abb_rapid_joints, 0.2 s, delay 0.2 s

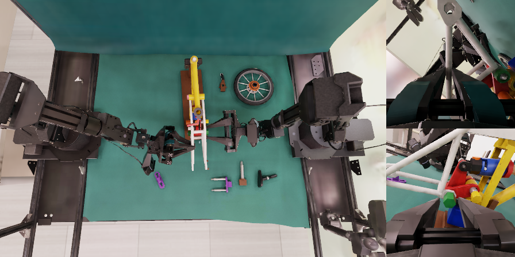R joints -4 30 58 -7 -89 -17, -5 -42 92, -7 100 1, 95 6 31, 28. L joints -9 7 52 -2 -49 135, -65 19 149, -12 -98 -18, 70 4 -71, 7. Camera -150 25 793, 22 -2 -97, 0 -100 2
T_ROB_R: MoveAbsJ [-4.1,29.8,57.7,-7.2,-88.7,-17.4], vmax, fine, tool0;
T_ROB_R: g_MoveTo 27.7;
T_ROB_L: MoveAbsJ [-9.2,7.4,52.4,-2.0,-49.3,134.8], vmax, fine, tool0;
T_ROB_L: g_MoveTo 6.7;

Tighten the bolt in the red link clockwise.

T_ROB_R: MoveAbsJ [-4.2,29.8,57.8,-7.6,-89.2,-68.2], vmax, fine, tool0;
T_ROB_R: g_MoveTo 26.9;
T_ROB_L: g_MoveTo 0.0;
